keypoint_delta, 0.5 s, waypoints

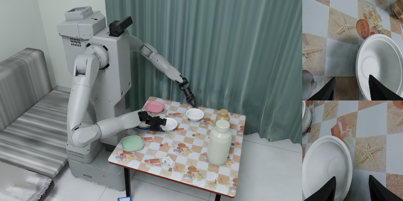R 84 1242 1473, 69 68 24, -21 51 -83, 44. L 339 1246 1747, 44 69 -57, -28 -50 -82, 45. Camera 1303, 0 56 83, 100 0 0

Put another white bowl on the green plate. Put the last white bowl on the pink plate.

R526520510493518469508480531 L515523468512516529490478465
